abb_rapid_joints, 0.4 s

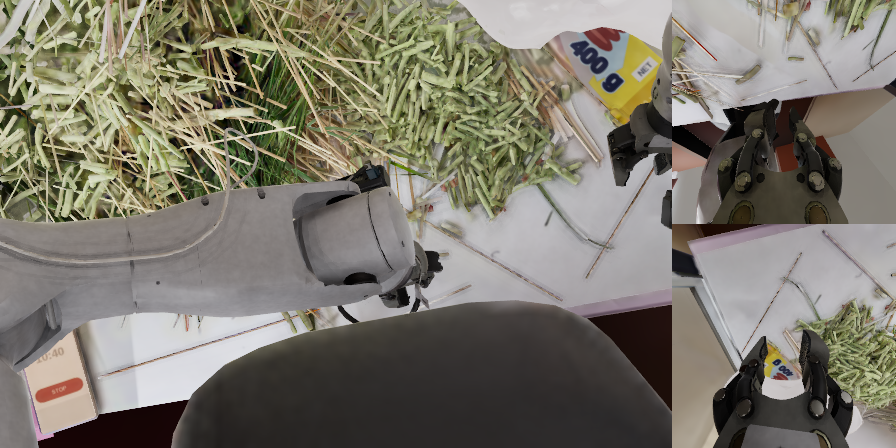R joints 39 -51 -79 -88 -125 -14 -52, 348 -379 124, -26 3 -97, 11 99 0, 45. L joints 11 -79 13 -96 -80 56 4, 258 -95 100, -10 -30 -95, 13 -95 29, 13. Camera 185 10 1033, 16 -2 -99, -15 -99 0
T_ROB_R: MoveAbsJ [39.3,-51.4,-79.3,-87.9,-124.5,-13.6,-51.5], vmax, fine, tool0;
T_ROB_R: g_MoveTo 45.1;
T_ROB_L: MoveAbsJ [10.6,-79.3,13.2,-95.6,-80.1,56.1,4.4], vmax, fine, tool0;
T_ROB_L: g_MoveTo 13.3;

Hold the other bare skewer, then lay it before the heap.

T_ROB_R: g_MoveTo 44.4;
T_ROB_L: MoveAbsJ [12.6,-93.3,13.5,-79.9,-115.9,55.0,39.0], vmax, fine, tool0;
T_ROB_L: g_MoveTo 14.4;
